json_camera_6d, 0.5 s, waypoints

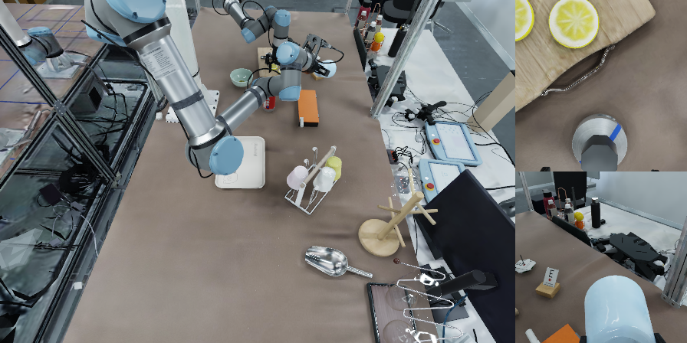R 276 -447 1162, 57 -12 81, 71 57 -41, 61. L 109 -553 1506, -3 63 78, 83 45 -33, 87. Camera 1000, 0 -58 -81
{"right": {"position": [0.276, -0.447, 1.162], "rotation": [0.412, -0.816, -0.407, 0.713, 0.566, -0.414], "gripper": 0.061}, "left": {"position": [0.109, -0.553, 1.506], "rotation": [0.553, -0.637, 0.537, 0.832, 0.448, -0.327], "gripper": 0.087}}

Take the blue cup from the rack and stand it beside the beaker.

{"right": {"position": [0.151, -0.522, 1.233], "rotation": [0.196, -0.638, -0.745, 0.826, 0.517, -0.226], "gripper": 0.021}, "left": {"position": [0.109, -0.553, 1.506], "rotation": [0.553, -0.637, 0.537, 0.832, 0.448, -0.326], "gripper": 0.088}}
